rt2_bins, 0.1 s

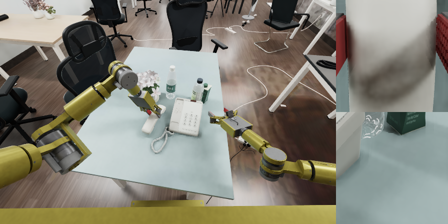R 571 -265 94, 89 26 -37, 28 -96 0, 83. L 578 69 58, 16 -32 -93, -41 -88 23, 50. Base. Head 0 50. Camera 63 2 685, 65 -1 -76, -1 -100 0

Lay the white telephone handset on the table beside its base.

0 138 150 130 129 125 130 0 128 128 128 128 128 128 226 128 128 128 128 128
